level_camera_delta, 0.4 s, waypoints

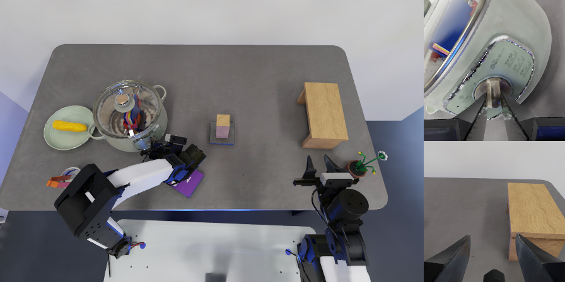R 307 655 240, 0 26 96, 100 -1 0, 44. L -199 762 335, -60 39 70, 68 71 18, 14. Camera 855, 0 91 41, 100 0 0

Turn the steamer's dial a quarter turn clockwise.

R500500500500500500501 L501502502473517528486
